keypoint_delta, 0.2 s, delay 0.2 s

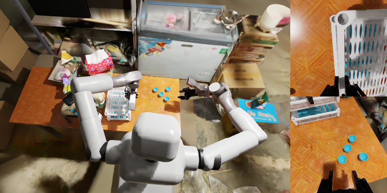R 264 1085 583, -71 67 23, 31 0 95, 40. L -92 1122 563, -19 98 2, -98 -19 2, 12. Camera 1257, 1 89 46, 100 -1 0

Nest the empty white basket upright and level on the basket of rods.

R500500500498500496501500505 L500508503506501498483498499
